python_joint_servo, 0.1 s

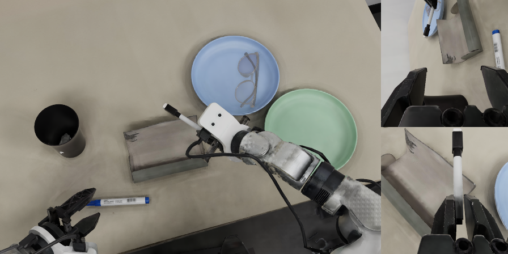R joints -58 -55 61 0 70 33 3, 370 -66 82, 57 52 -63, 72 -69 9, 8. L joints 20 68 12 -25 0 -24 -38, 247 146 138, 59 -66 -46, -54 10 -83, 54. Camera 68 7 942, 34 -6 -94, -16 -99 0
right.servo_j([-1.010, -0.959, 1.061, 0.004, 1.220, 0.569, 0.051])
right.gripper.move(0.008)
left.servo_j([0.349, 1.194, 0.215, -0.442, 0.003, -0.421, -0.655])
left.gripper.move(0.054)

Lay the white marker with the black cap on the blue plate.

right.servo_j([-0.996, -0.915, 1.004, 0.039, 1.353, 0.623, -0.171])
right.gripper.move(0.000)
left.servo_j([0.475, 1.086, 0.357, -0.431, 0.216, -0.621, -0.536])
left.gripper.move(0.055)
